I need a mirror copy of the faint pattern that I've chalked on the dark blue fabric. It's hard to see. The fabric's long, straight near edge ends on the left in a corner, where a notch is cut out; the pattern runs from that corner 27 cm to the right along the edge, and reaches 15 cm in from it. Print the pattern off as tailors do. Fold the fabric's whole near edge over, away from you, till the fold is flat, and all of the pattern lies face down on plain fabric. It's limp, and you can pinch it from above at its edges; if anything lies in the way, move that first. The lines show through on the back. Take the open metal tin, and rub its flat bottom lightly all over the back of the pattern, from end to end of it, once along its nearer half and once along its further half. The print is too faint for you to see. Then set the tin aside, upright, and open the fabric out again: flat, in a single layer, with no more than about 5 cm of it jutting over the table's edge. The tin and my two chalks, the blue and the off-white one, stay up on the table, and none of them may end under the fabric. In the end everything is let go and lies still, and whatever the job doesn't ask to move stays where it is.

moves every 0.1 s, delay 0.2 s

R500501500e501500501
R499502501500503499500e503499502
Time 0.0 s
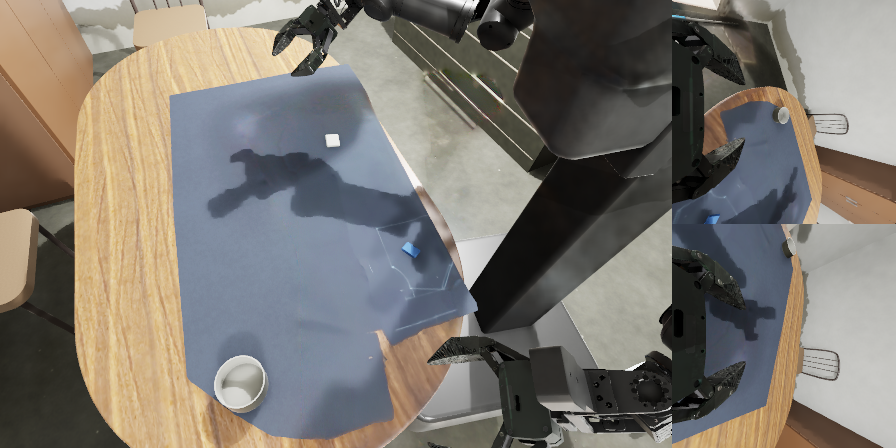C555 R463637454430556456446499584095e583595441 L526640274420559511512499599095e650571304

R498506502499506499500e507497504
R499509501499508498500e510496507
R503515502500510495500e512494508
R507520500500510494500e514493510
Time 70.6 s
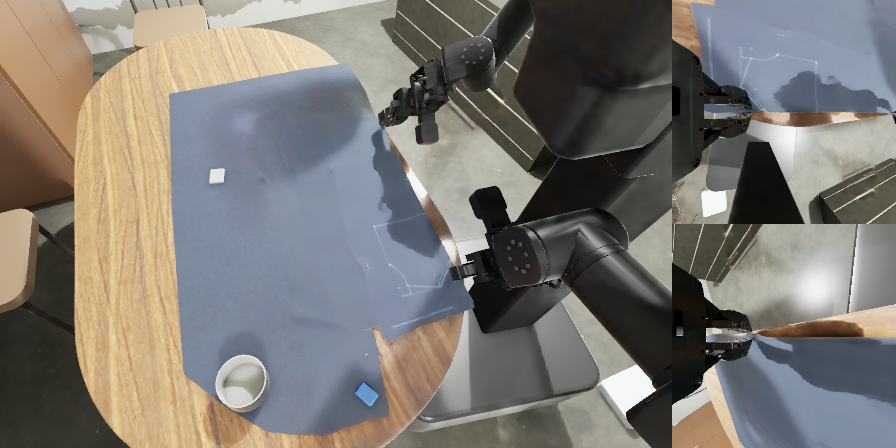C555 R535686468466584542407476473009e609572463 L568686348489593536596500528009e594581258

R500500498
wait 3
R500500499500500500517 L500500501499500500517
R500500499500500500517 L500500501499500500517
R501500500500500500514 L500499501500500500514
R500500502500500500507 L500500499500500500506
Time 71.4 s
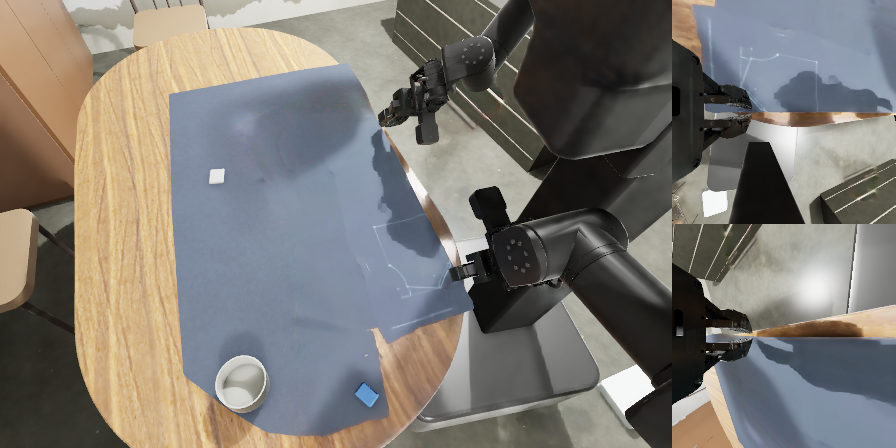C555 R535686468466584542407476473010e609572463 L568686347489593536596500528011e594582258

hold
R500500502
hold
hold
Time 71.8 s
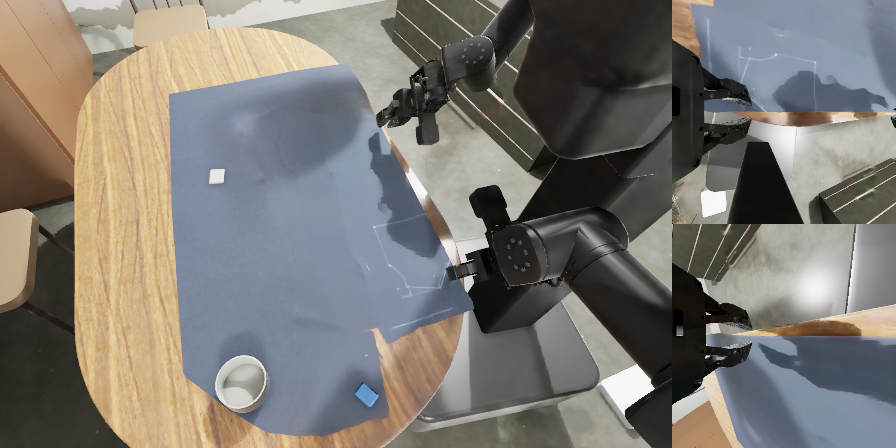C555 R535686467465584541407476472024e609571463 L568686348489593536596500528025e594582258

R499486502500500500505 L499486498500500500505
R497472503500500500505 L499472496500500500505
R493466507501500500519 L495466492500500500519
R491468510501500500517 L493467487500500500517
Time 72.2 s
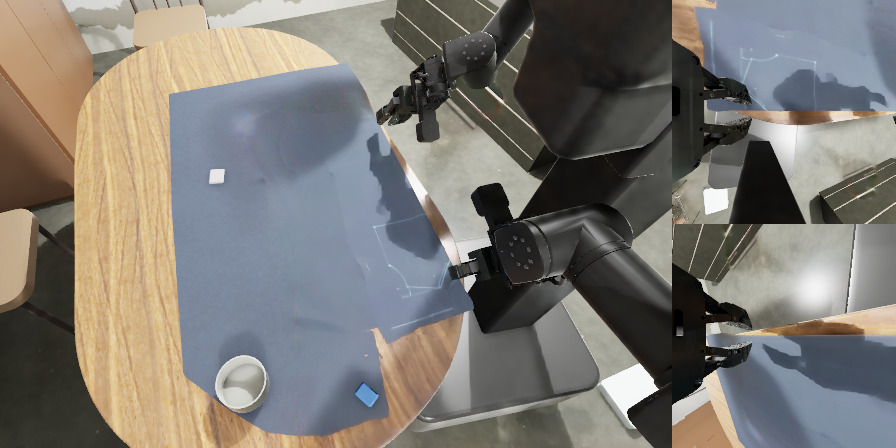C555 R534682467466584541407476473027e609569465 L569682347490593536596500528027e594580257

R488468511500500500527 L491468485500500501527
R489468511500500500520 L491468484500500502519
R493480507500499500513 L493480491501500501512
R499494502500499500505 L495494497500500501505
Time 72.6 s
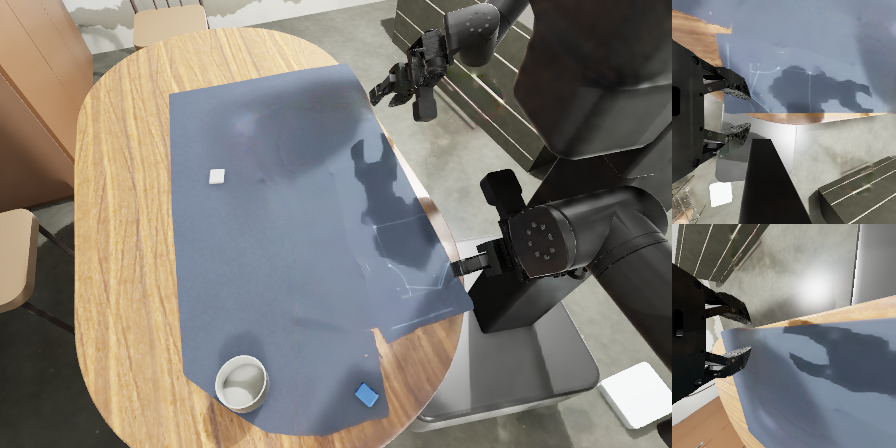C555 R530669471466584542407476473050e609562471 L568669342491593536596499528051e594575251

L496499499
L497499500
L497499500
L497500500
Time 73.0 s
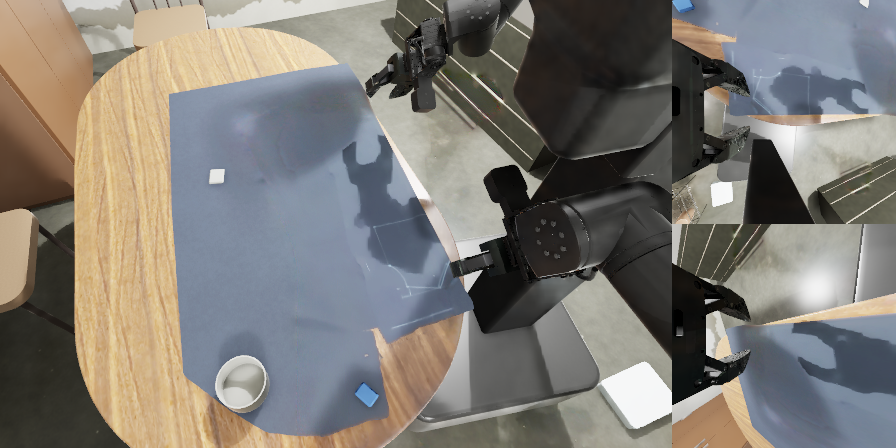C555 R529666473466584542407476473058e608559474 L567666341490593536596500528059e595572249

L498500500
hold
hold
hold
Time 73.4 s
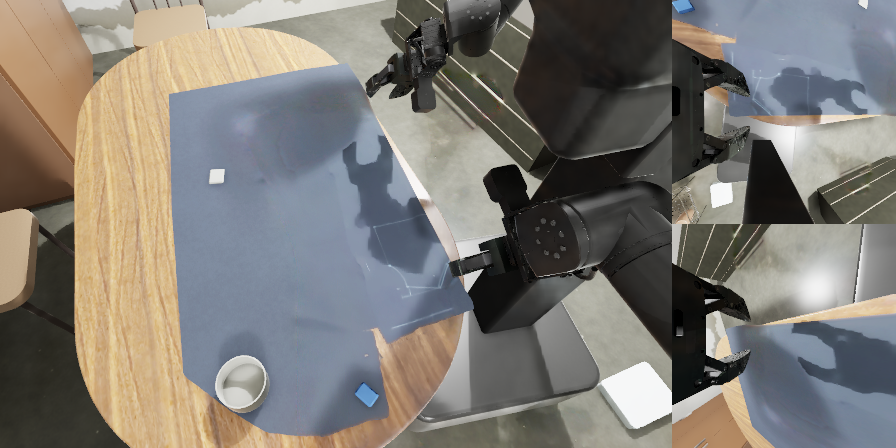C555 R529666472466584542407476472058e608559474 L567666341490593536596500528059e595572249

hold
hold
hold
hold
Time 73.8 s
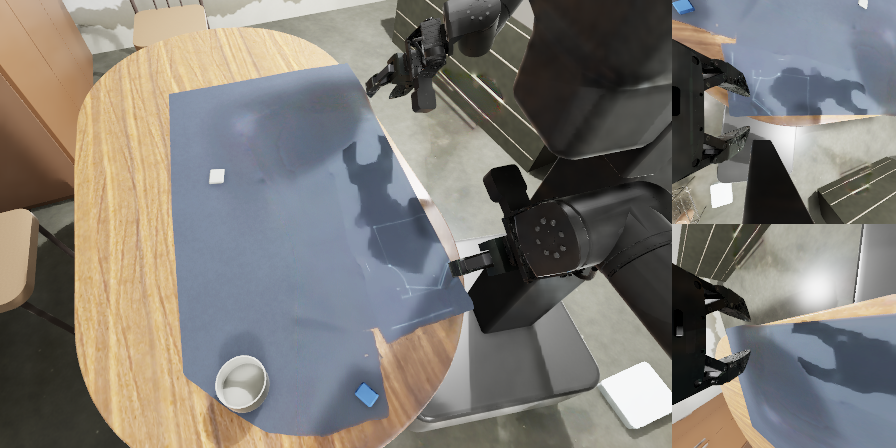C555 R529666472466584542407476472058e608559474 L567666341490593536596500528059e594572249

hold
hold
hold
hold
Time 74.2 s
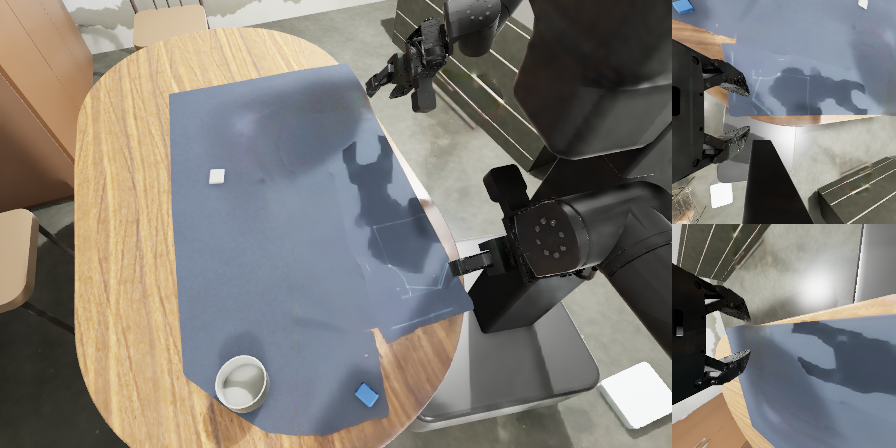C555 R529666472466584542407476472058e608559474 L567666341490593536596500528059e594572249

hold
hold
hold
hold
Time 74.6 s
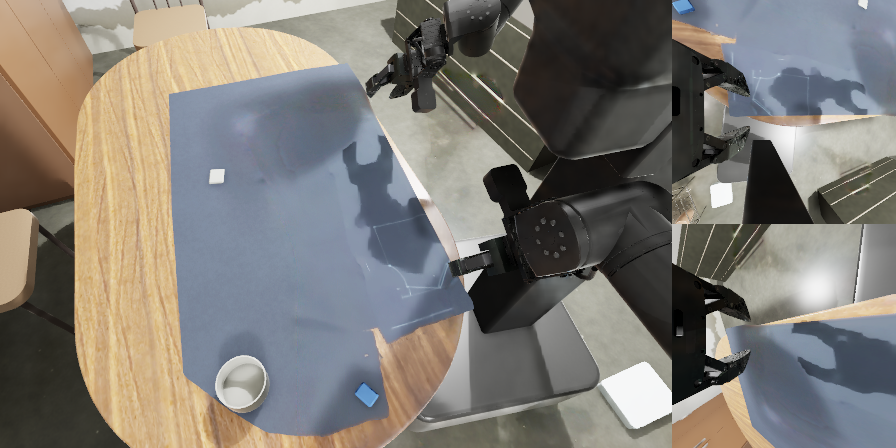C555 R529666472466584542407476472058e608559474 L567666341490593536596500528059e594572249

done
